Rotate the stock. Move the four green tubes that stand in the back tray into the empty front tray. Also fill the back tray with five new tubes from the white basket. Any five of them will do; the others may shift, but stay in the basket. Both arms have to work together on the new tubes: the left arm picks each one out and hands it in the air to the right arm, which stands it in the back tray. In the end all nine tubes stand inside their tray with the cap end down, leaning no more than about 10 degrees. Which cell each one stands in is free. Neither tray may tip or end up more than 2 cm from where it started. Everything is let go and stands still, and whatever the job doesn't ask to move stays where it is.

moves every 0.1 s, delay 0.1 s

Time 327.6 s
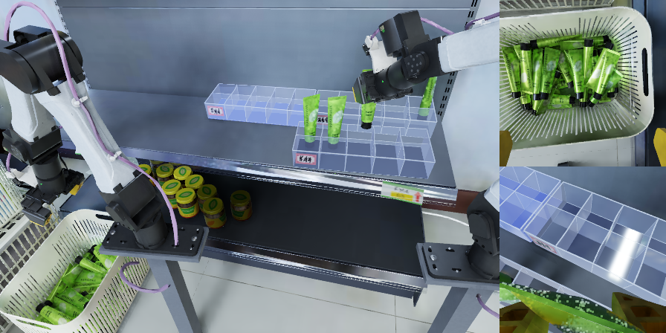C540 R567611436486564576598498519037 L369659405471595514533496594093

R492484495505497502490 L505515482495494497500
R492482496506497503490 L506513484495495497500
R494481497506498503490 L506511487496496497500
R494480498506498503490 L506510487496496497500
R494480498506498503490 L506510487496496497500
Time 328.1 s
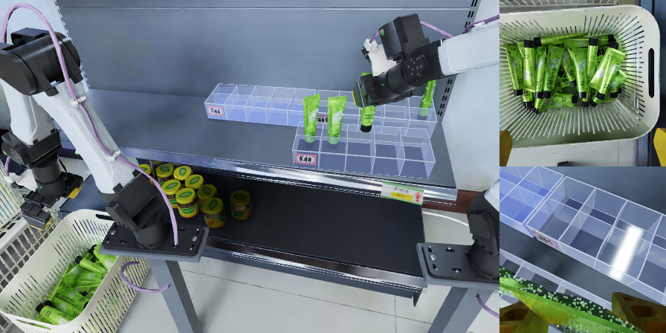C540 R566612434486565575598498521037 L369661404471595513531496595093

R494480499506498503490 L506510487496496497500
R495482499505498502490 L505509489496497497500
R496490500503499501490 L504506493497498498500
R498496500 L502503496
L502501498
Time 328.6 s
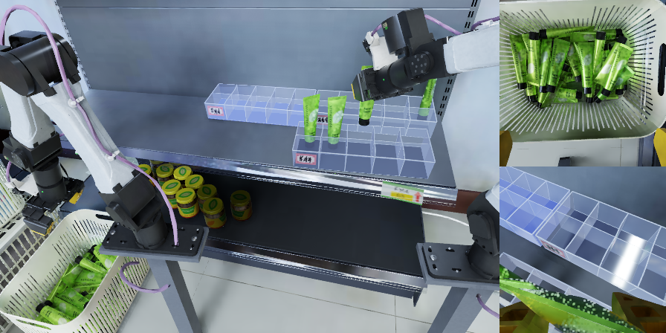C540 R565607434483560578597499522037 L370663401473596509528499596093

L502501499
L502501499
L502501499
L502501499
L502501499
L502501499
L502500499
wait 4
